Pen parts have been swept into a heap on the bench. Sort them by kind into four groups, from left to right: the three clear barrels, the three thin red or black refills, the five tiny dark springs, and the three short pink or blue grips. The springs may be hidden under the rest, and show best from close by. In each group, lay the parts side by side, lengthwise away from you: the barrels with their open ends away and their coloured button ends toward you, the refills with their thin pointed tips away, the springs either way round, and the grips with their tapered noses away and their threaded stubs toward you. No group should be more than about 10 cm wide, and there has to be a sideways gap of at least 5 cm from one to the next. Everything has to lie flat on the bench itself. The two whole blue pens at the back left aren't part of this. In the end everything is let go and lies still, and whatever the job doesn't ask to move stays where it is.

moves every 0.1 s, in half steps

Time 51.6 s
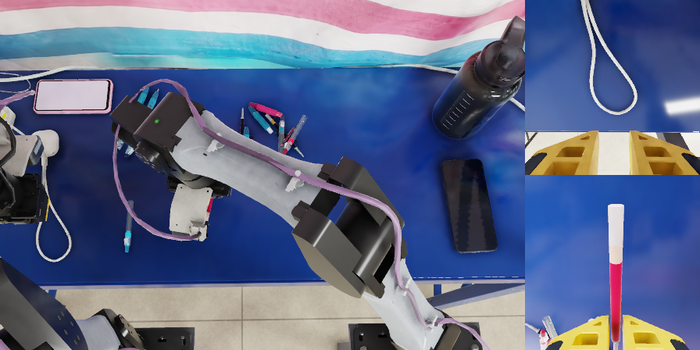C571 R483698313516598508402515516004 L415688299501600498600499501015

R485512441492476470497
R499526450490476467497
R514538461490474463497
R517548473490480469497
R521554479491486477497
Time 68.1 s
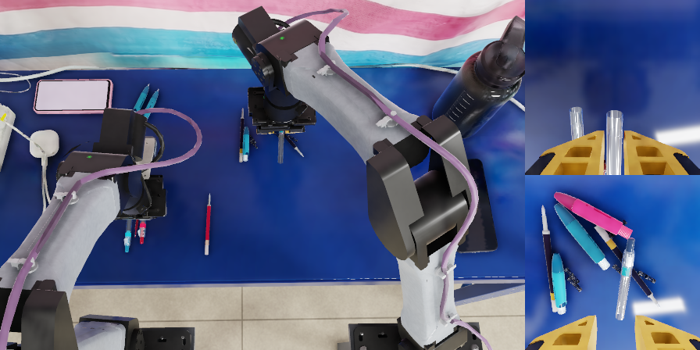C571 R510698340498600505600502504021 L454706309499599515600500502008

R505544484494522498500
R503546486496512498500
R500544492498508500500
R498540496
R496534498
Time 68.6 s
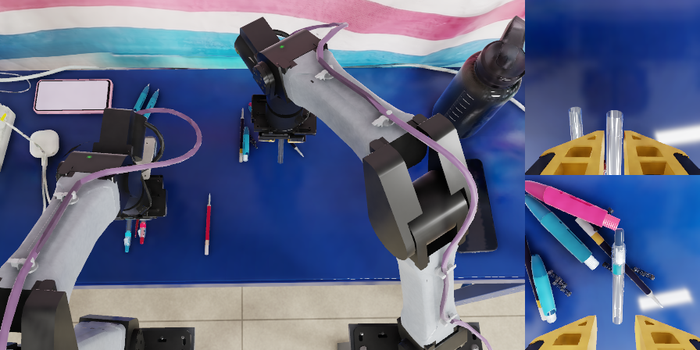C571 R511702338499600502600501497021 L454707309500599515600500502008

R496528498
R496524498
R496524498
R496522496
R496520496
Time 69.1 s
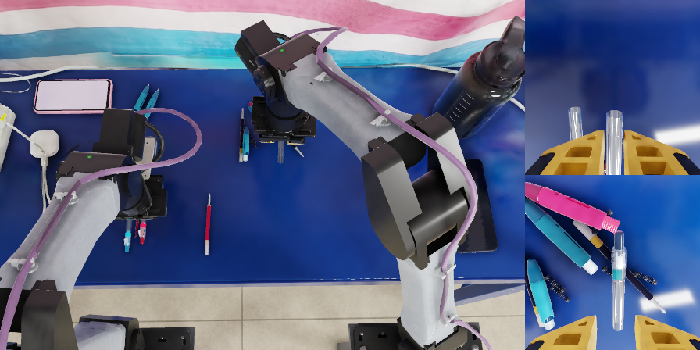C571 R511704338499600503600501496021 L454707309500599515600500502008

R496514498
R496510498
R498508496
R498506496
hold
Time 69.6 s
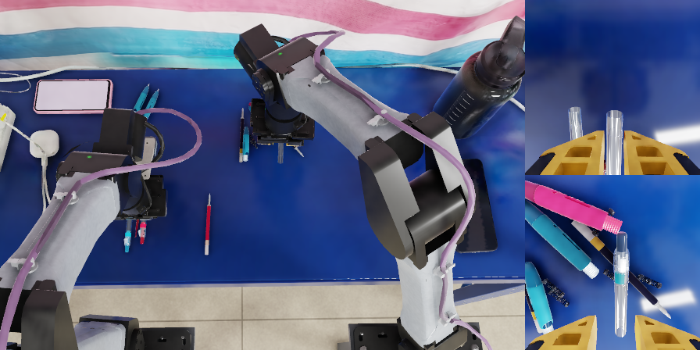C571 R511706337499600503600501496021 L454707309500599515600500502008

hold
hold
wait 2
R502510496 L498510496
R502524492 L498522494
R503530490 L498530492
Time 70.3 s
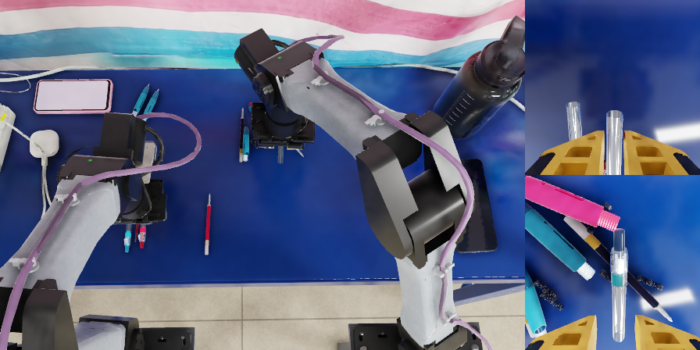C571 R511708336499600502600501496021 L453709307500599513600500502008

R500528494 L500528500
R498520500 L502522508
R498518502 L501518510
R496516504 L501512510504500500514
R496516504 L502510508502500500508
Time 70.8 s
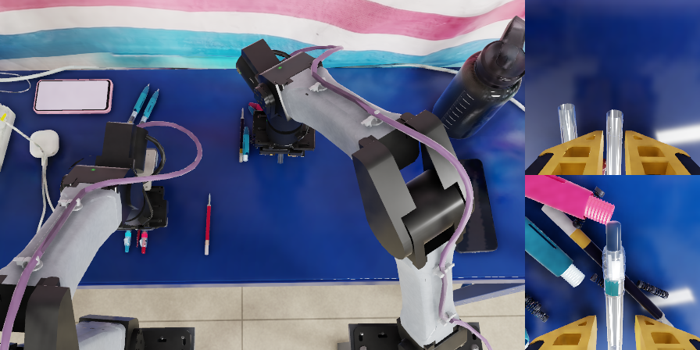C571 R512712335499600502600501496021 L453712306500599514600500502014

R498516502500500500479 L502508508502500500505
R498516502500500500479 L502506506
R498514500500500500492 L502496506
R498512500500500500493 L502486506
R498500502500500500493 L502464504
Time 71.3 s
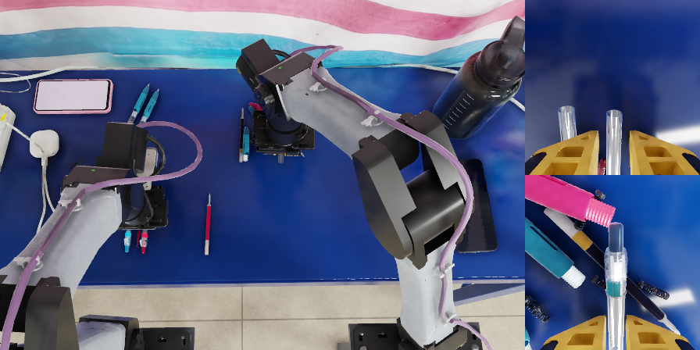C571 R512712335499600502600501496008 L453712306500599515600500502015

R498488502 L502442506
R493462510 L492412508500500500500
R487434517 L482396505496500500500
R487436515 L464400492492500500500
R496454504 L453412477488504501500
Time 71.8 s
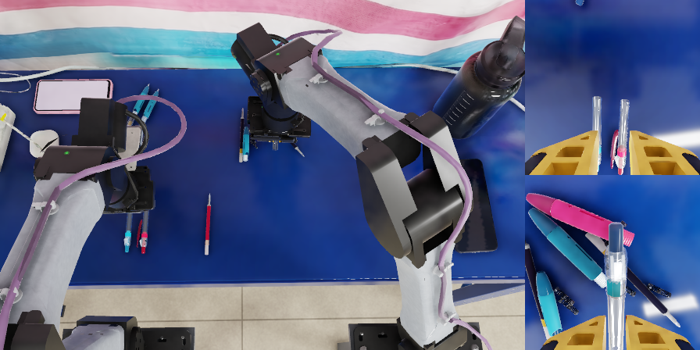C571 R509705339497600506600503496008 L449696310500598518600499505015

R507482486492500496493 L450420465484506501500
R509488484492500496493 L468442470486508499500
R507486490494500498493 L459462472486510499500
R504486492 L445480471486510499500
R502488496 L425486472488508499500
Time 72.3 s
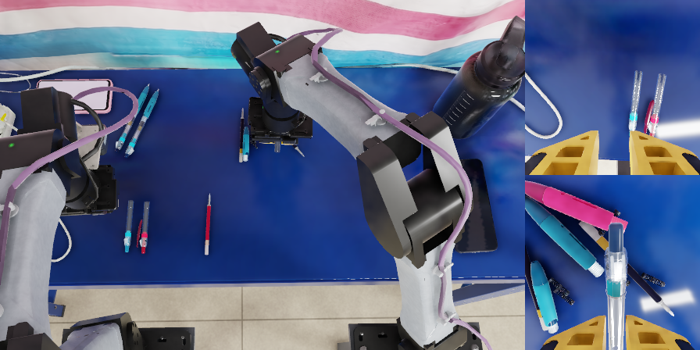C571 R510704338499600503600501496008 L438689305499599511600500507015

R502490498 L419486480490510499500
R502494500 L421490484488514497500
L427492484488514497500
R500496502 L452492489490516497500
R500496504 L460492490492514498500
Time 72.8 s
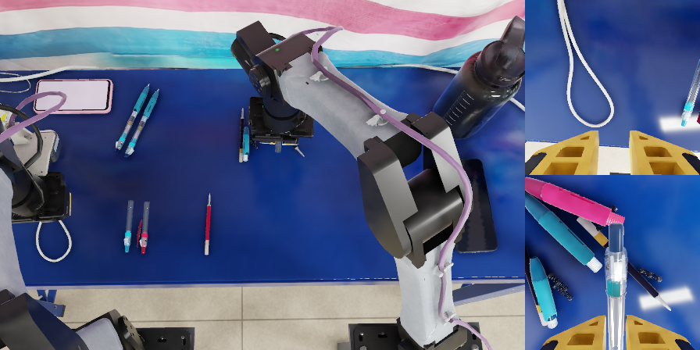C571 R510704337500600502600500496008 L422688301498600507600501507015

R500496504 L462492492492512498500
L458492492492510498500
L466492494492508498500
L474492495492510498500
L478492495492508498500
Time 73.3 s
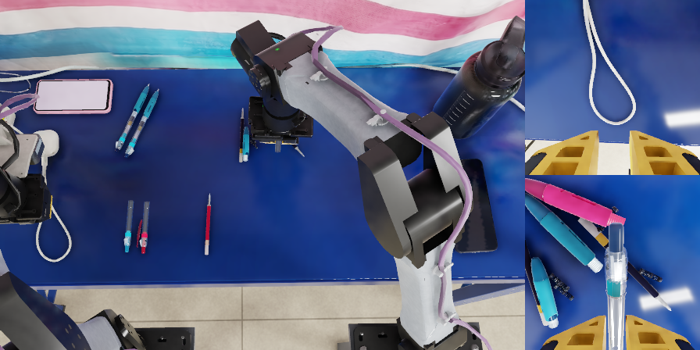C571 R510704337500600502600501496008 L415688300499600505600501504015

L480492493492506498500
L480492493490506497500
L482494493490506497500
L482494493490504497500
L482494491488504497500
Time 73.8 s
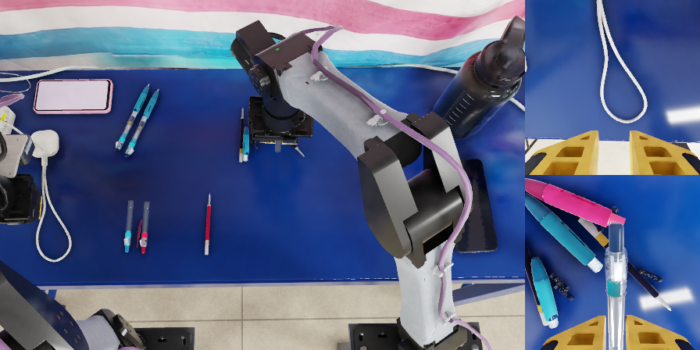C571 R510704337500600502600501496008 L412688300500600503600500503015

L486492491488504497500
L492494494490504499500
L496494492490504499500
L496494492492504500500
L496494492492502500500
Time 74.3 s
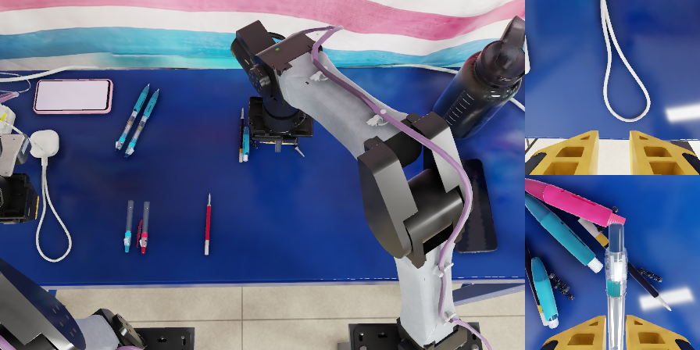C571 R510704337499600502600501496008 L411688300501600502600499502015

L496494492492502500500
L496496494492502500500
L498498494494502500500
L498500494
hold
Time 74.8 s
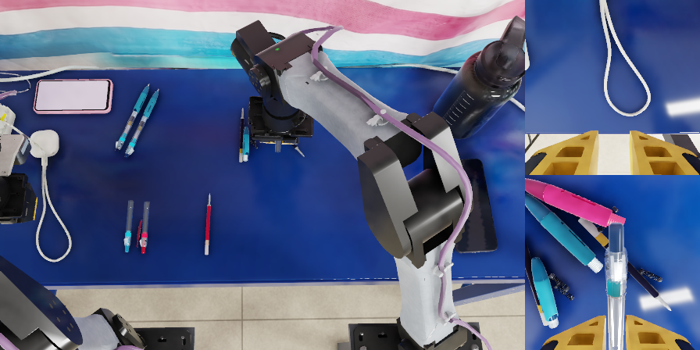C571 R510704337499600502600501496008 L411688299501600499600499501015

hold
hold
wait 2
R498500500502452498493
R498500500502406496493
R500500502502368496493
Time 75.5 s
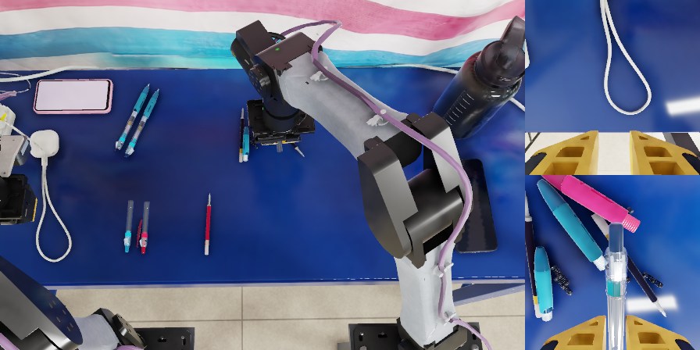C571 R510704337499600502598500519008 L411688299501600499600499501015

R500500502502346496493
R498500500502336496493
R498500500502330494493
R500500502502328494493
R500498502502328494493
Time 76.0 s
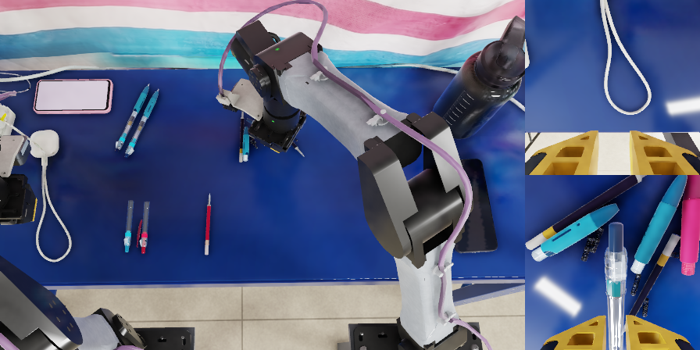C571 R511704338499600502541499591008 L411688299501600499600499501015

R500500500502326494493
R500500500502326494493
R500500500502326494493
R500500500502326494493
R488490491502362494493
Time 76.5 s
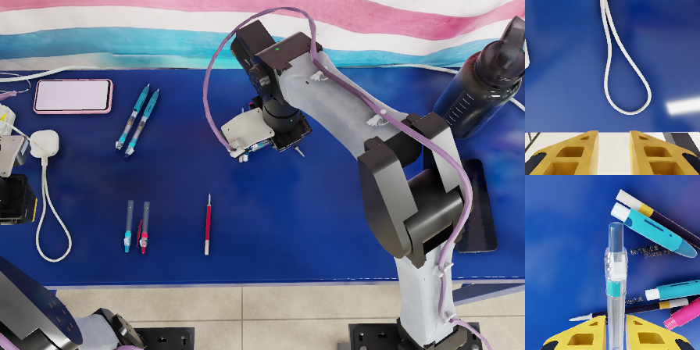C571 R511704338499600502445498583008 L411688299501600499600499501015

R477480483504398496493
R454480465504430496493
R437482449502446496493
R431482442502458496493
R431484442502464496493
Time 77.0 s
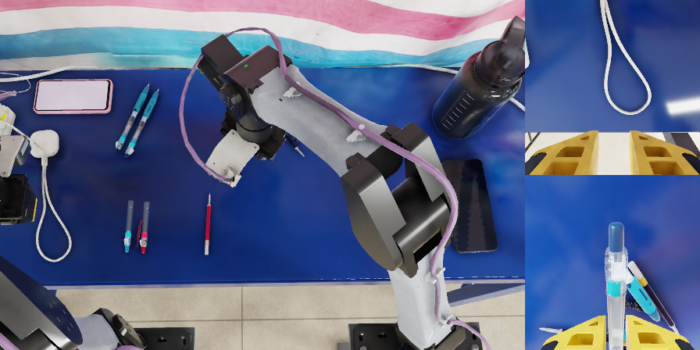C571 R499702332498600504415496553008 L411688299501600499600499501015

R439488443502468494493
R443494443500472494493
R443500441498472492493
R443504441499472490493
R443512441499472488493
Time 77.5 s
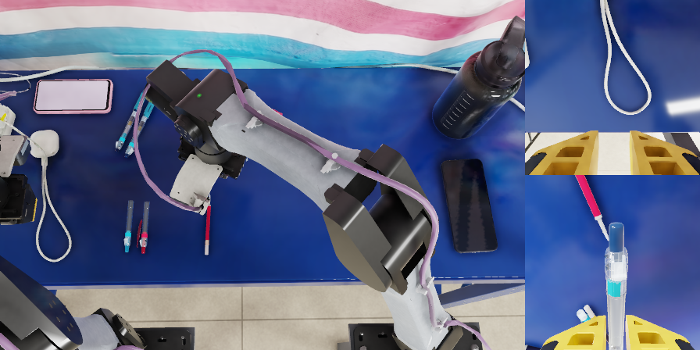C571 R482697322493599507407491535008 L411688299501600499600499501015

R445526439497472486493
R449536437495472482493
R451536439495472482493
R449534441497470482493
R449530441497468482493
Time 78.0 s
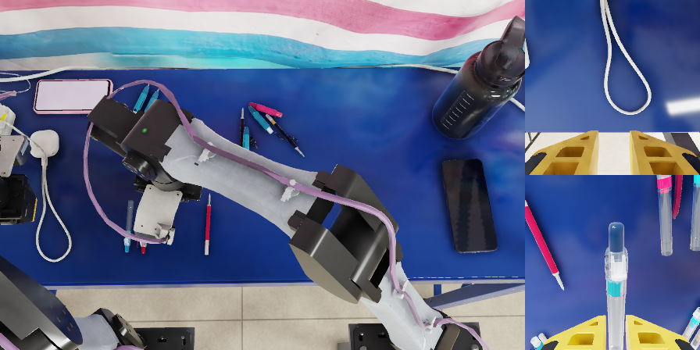C571 R467696312492599508402491517008 L411688299501600499600499501015

R465532450497472482493
R480544459497472482493
R496558466499470480493
R507568478499476480493
R509576484499484482493
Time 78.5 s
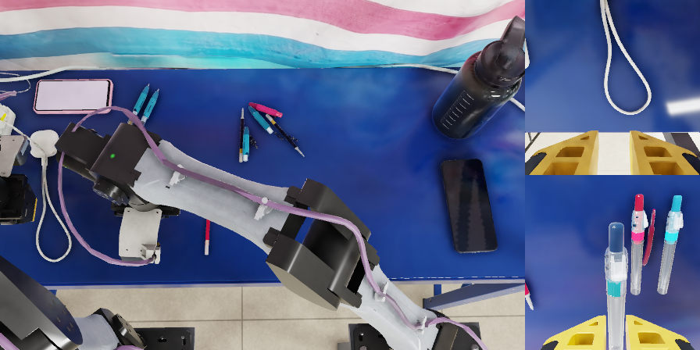C571 R460699306494600507400494501008 L411688299501600499600499501015

R513574491499490486493
R514576493499494488493
R514574493499496488493
R510568495499496490493
R508562496501496490493
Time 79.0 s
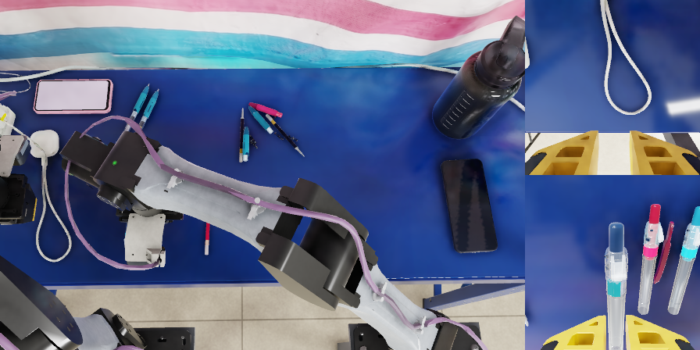C571 R460704305495600507400495499008 L411688299501600499600499501015

R510562495499496490493
R512560495499498490493
R512560493499498488493
R512556493499498488514
R512554493499498488508
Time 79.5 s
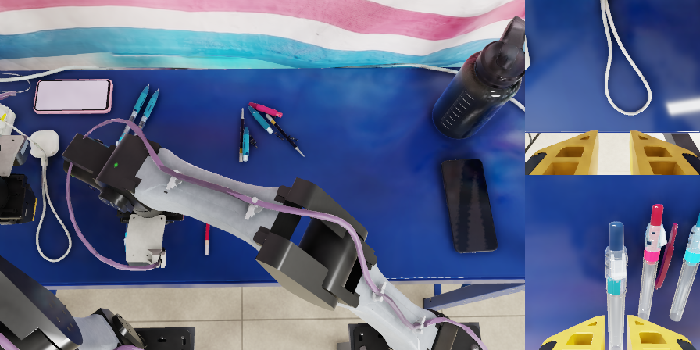C571 R460705305495600507400495499014 L411688299501600499600499501015

R514550493499498488505
R514550493499498488500
R514540493499498488500
R514530493499498488500
R512504493499498490500
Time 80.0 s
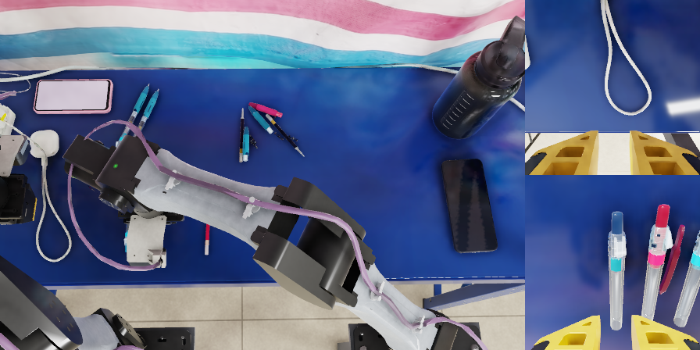C571 R461707306496600507400496499016 L411688299501600499600499501015

R513476491498498492500
R522460503496510492500
R533452516494522494500
R556466535494530494500
R575480550492534492500
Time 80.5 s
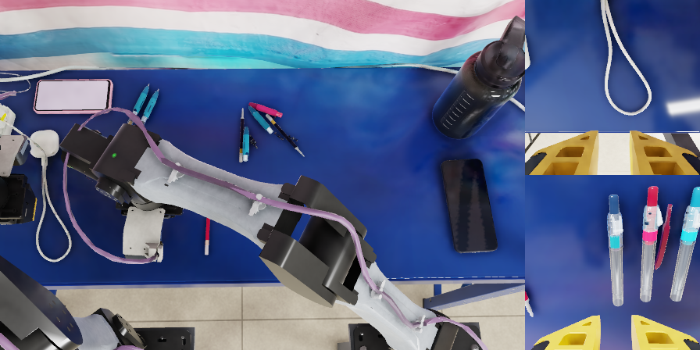C571 R462702309496600507400496506016 L411688299501600499600499501015

R587484563494536494500
R576482544494528496500
R570478538494526498500
R564476541496526500500
R570478548496530502500
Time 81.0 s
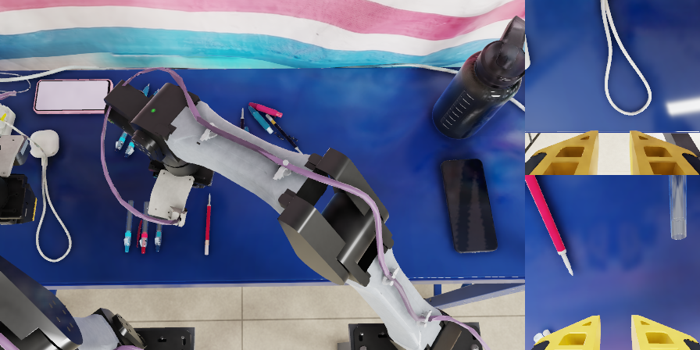C571 R475703321500600506403499524016 L411688299501600499600499501015

R560480537496526502500
R562480541496526502500
R558478543496526504500
R563478549496530504500
R552478537494524504500
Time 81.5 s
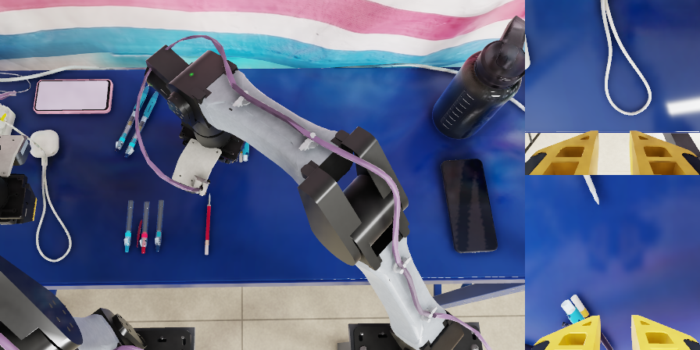C571 R486703333501600505408499539016 L411688299501600499600499501015

R556478541494526504500
R554478541494528504500
R560478547494530504500
R548484533492524504500
R549494529490528501500
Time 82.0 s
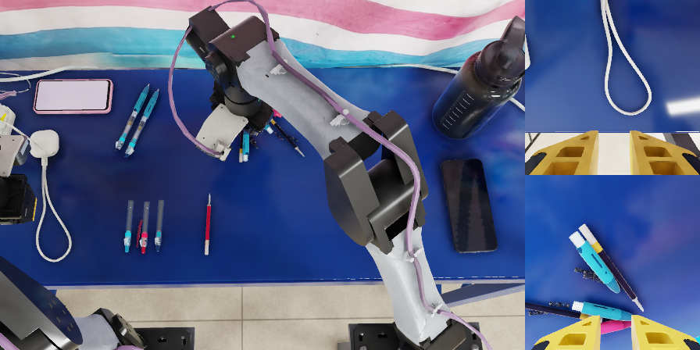C571 R497699345499600506416496554016 L411688299501600499600499501015

R543502520488530499500
R539504520486532499500
R531512512484534499500
R532518506482540499500
R524520493482578499500
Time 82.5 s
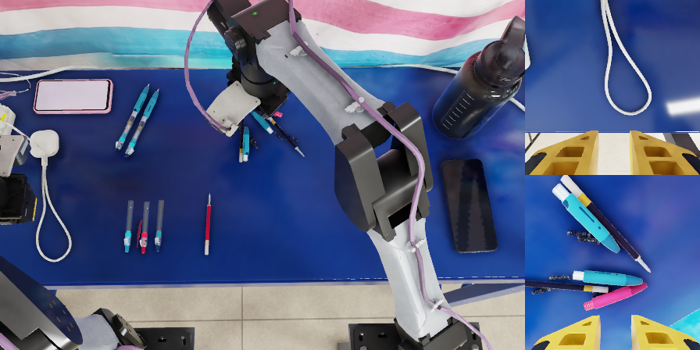C571 R503698351499600506428495569016 L411688299501600499600499501015

R515516487484614501500
R509514482486644503500
R507514484486660503500
R505514484488668503500
R505514486488672503500
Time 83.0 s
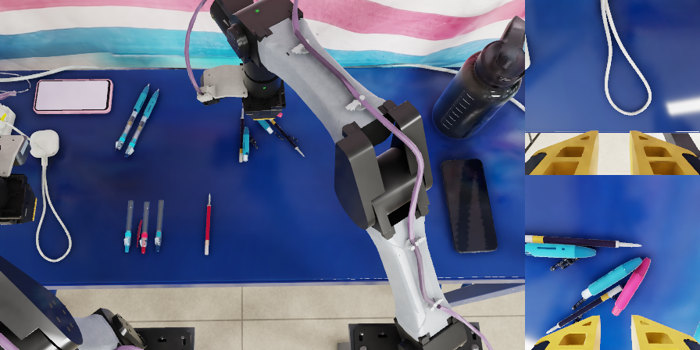C571 R503698350499600505503495600016 L411688299501600499600499501015

R505514486488674505500
R505514488488676505500
R505522486488630503500
R507530486490582501500
R507536486490544499500
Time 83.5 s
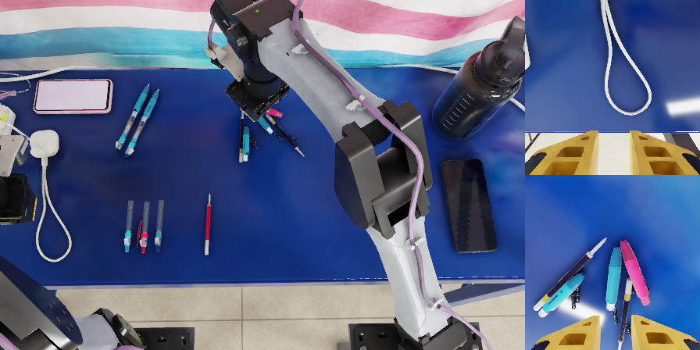C571 R503699349499600503572498569016 L411688299501600499600499501015

R509540488490524499500
R504538494494516500500
R502538498496510502500
R502538498496508502500
R500532500498506502500
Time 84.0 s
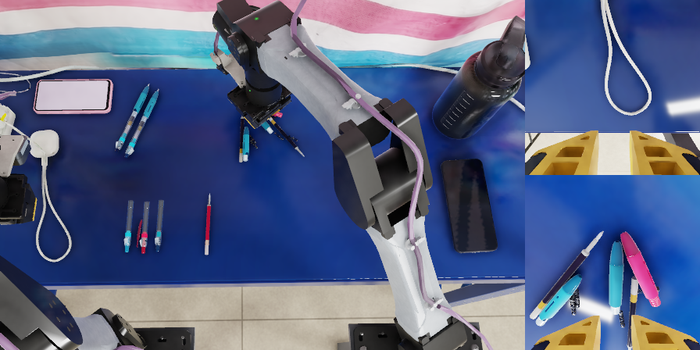C571 R504703348500600501576499565016 L411688299501600499600499501015

R500524502498506502500
R500520502498506502500
R500518500
R502518498
R502518498
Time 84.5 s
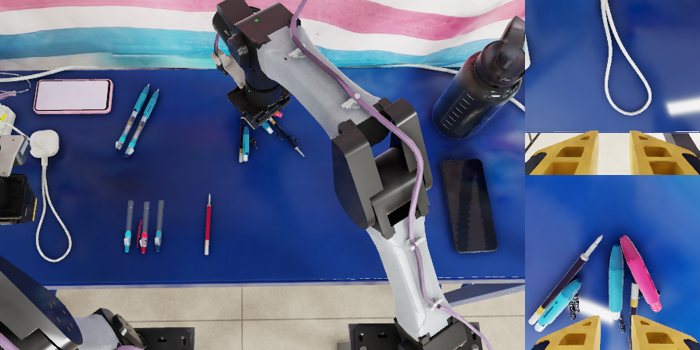C571 R504704348500600502577499564016 L411688299501600499600499501015

R502516498
R502512500
R502508500
R502508500
R502508498
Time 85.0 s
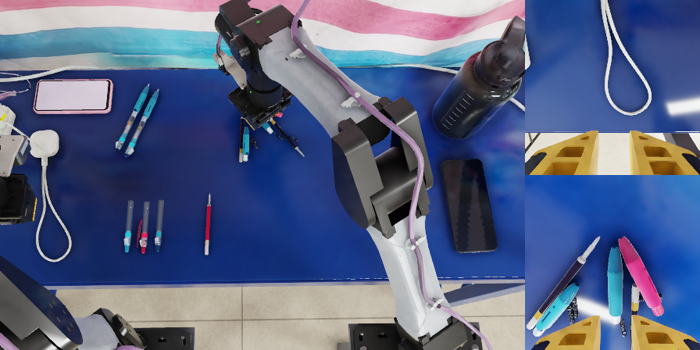C571 R504705348499600501578500562016 L411688299501600499600499501015

R500506498
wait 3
R496502498
R492504498
R492514498
R492522498
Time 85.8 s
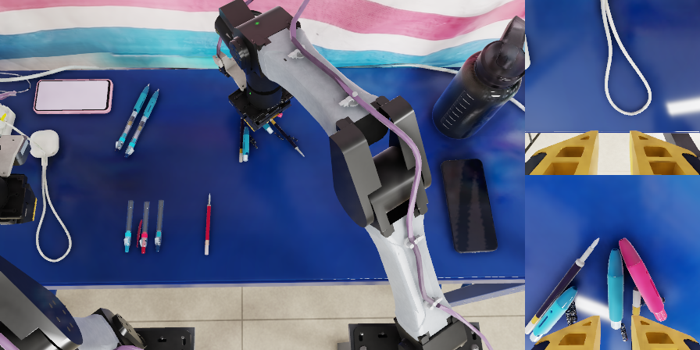C571 R504707348500600500578500562016 L411688299501600499600499501015

R496526498
R496528498
R496524500
R494520502
R494518504
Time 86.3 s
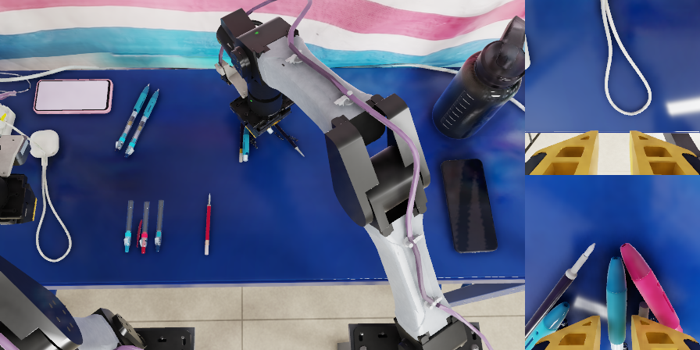C571 R505711347500600499579500562016 L411688299501600499600499501015

R494516504
R494518502
R494522500
R494524500
R496524500
R496524500500498500485
R496524500500498500485
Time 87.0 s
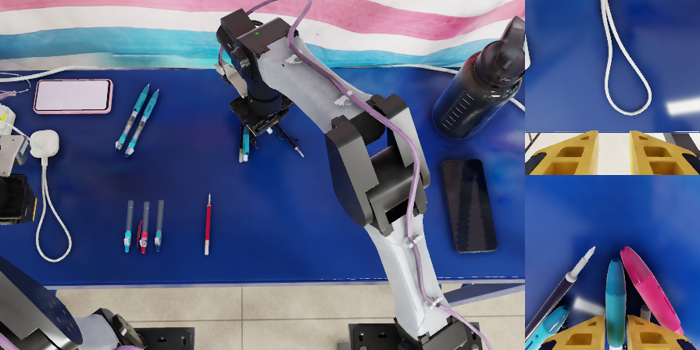C571 R504712348500600500579500562010 L411687299501600499600499501015

R496522498498498498491
R496522498498498498491
R496506498498498498491
R498490500
R496462502
R492434506
R494438502
R500452494
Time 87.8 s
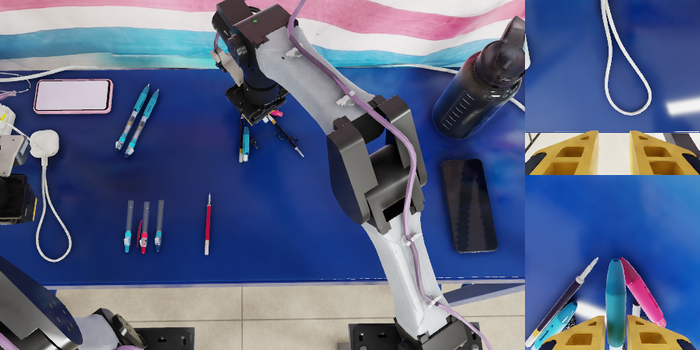C571 R502706351498600503579500562010 L411687299501600499600499501015

R507478482494498496491
R509484480494498496491
R505484486
R505486488
R502486494
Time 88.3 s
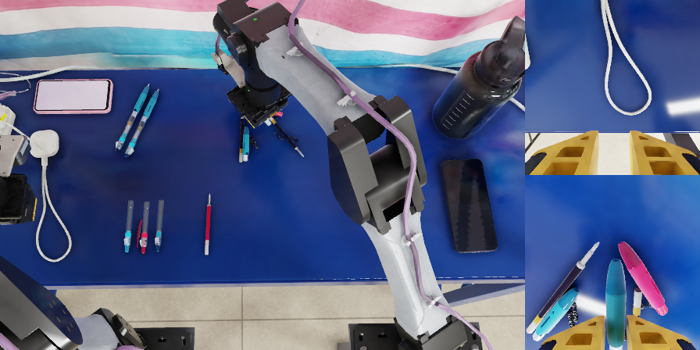C571 R504705348500600499579500562010 L411687299501600499600499501015

R498486498
R496486502
R496486504
R496486504
R496486504
R496486504
R496486504
R496488504
R496488504
